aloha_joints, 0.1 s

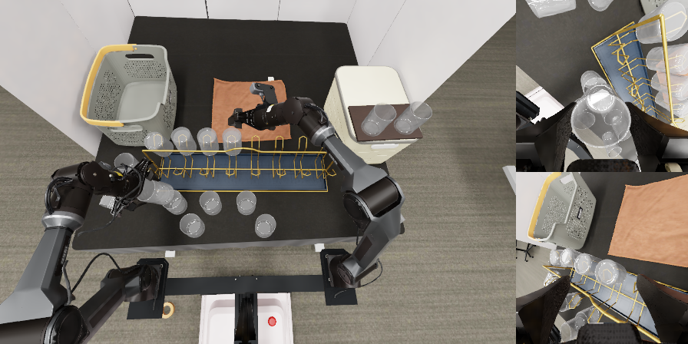R joints 29 111 -98 26 47 6, 433 -9 250, 38 57 -73, 26 -82 -51, 98. L joints 7 69 -51 -14 65 -49, 234 278 207, 23 -19 -96, 82 -50 29, 65. Camera 0 0 850, 40 -6 -92, -5 -100 4
[0.114, 1.197, -0.894, -0.236, 1.139, -0.854, 0.65, 0.500, 1.934, -1.715, 0.460, 0.816, 0.098, 0.98]

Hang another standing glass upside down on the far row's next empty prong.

[0.067, 1.202, -0.975, -0.381, 1.166, -0.883, 0.54, 0.443, 1.871, -1.619, 0.586, 0.821, 0.107, 0.98]
